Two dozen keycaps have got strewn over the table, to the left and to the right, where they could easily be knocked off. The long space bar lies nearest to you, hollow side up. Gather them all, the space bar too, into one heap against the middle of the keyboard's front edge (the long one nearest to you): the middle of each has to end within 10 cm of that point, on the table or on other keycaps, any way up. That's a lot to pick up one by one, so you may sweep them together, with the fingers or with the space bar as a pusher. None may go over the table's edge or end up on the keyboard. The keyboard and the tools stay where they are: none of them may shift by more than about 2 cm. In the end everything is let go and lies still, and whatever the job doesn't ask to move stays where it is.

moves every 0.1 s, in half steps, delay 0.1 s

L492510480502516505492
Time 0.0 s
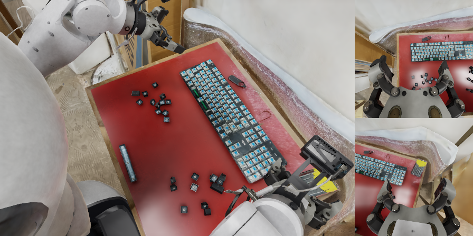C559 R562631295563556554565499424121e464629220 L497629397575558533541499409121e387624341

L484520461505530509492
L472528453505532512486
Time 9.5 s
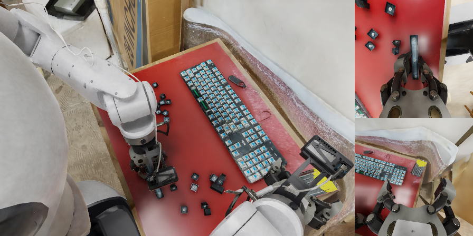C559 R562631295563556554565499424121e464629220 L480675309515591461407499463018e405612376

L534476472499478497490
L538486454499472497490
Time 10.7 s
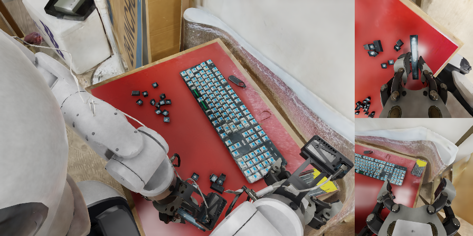C559 R562631295563556554565499424121e464629220 L503670283536590477447500415018e420620349

L513506482500490500490e521494488
L513502486502492501490
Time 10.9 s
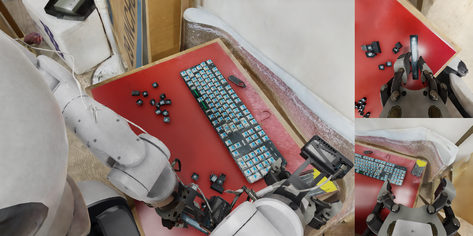C559 R562631295563556554565499424121e464629220 L504671281537590479451500413018e422620347

L512500488500492500490
L510500494
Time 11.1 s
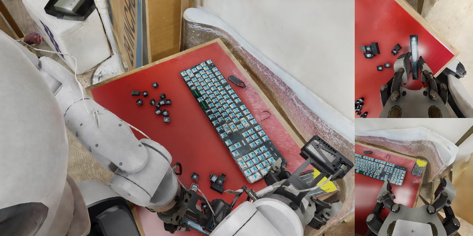C559 R562631295563556554565499424121e464629220 L505671280537591480454499411018e423620345

L510502494501496498490
L509504491500494500490
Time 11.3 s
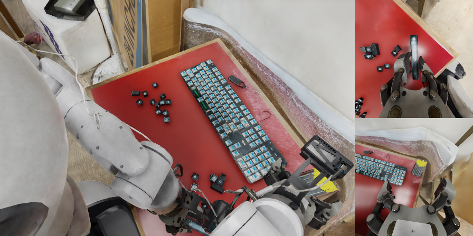C559 R562631295563556554565499424121e464629220 L506671279538591481455500411017e424620344

L508504488500494500490
L505502494e513494500
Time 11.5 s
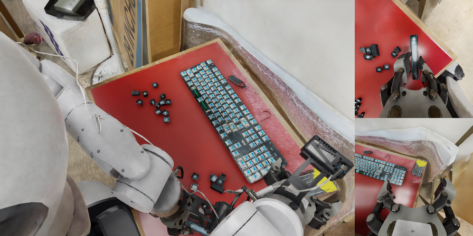C559 R562631295563556554565499424121e464629220 L507671278538591481457500410017e424620343

Le511494505
L505498503
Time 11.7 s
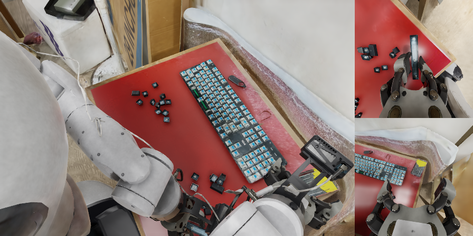C559 R562631295563556554565499424121e464629220 L507671277538590482458499409017e425619343

L505500504
L503500504
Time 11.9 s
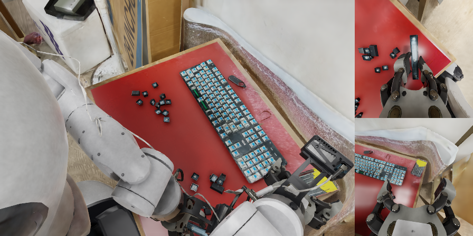C559 R562631295563556554565499424121e464629220 L507671277539590482458500409017e426619343

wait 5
L504526500
L508550497
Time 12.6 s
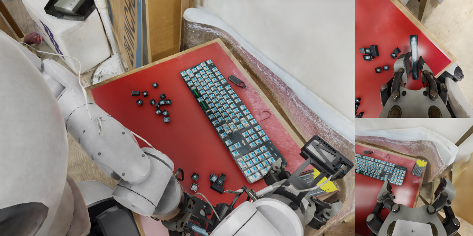C559 R562631295563556554565499424121e464629220 L508672278539590482458500409017e426619343

L499542506501498503490
L493518514499496502490
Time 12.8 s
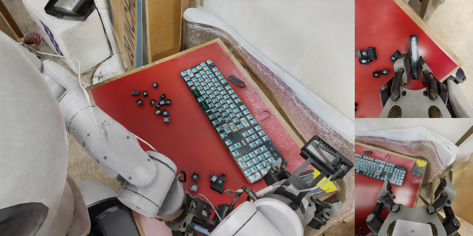C559 R562631295563556554565499424121e464629220 L509677278539590483458500409017e425619343

L494504535500488500490
L494502553500482500490
